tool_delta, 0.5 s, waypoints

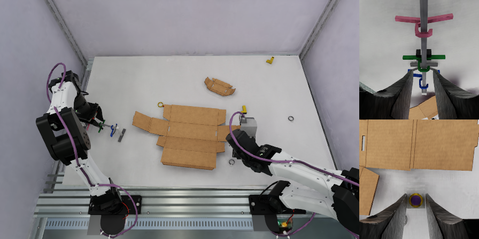R 209 899 381, 3 70 71, 100 -1 -4, 25. L -377 862 488, -1 100 0, 28 1 96, 28. Camera 946, -3 87 50, 100 4 0

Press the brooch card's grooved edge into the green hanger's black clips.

R500500500500500500475 L501501503500500500501
